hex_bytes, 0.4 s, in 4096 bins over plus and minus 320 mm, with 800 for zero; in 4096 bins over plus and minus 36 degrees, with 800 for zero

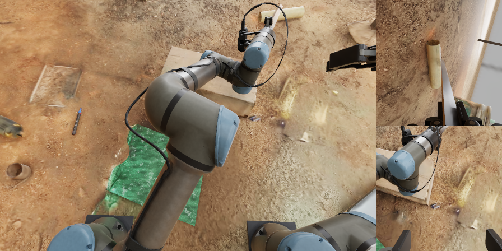R 331 334 285, 0 88 48, 100 0 0, 88. L 329 606 723, 39 36 85, -8 -90 42, 17. Camera 834, -2 91 42, 100 2 0

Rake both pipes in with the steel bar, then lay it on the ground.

8008008008008008000007C17E3785800800800FEF
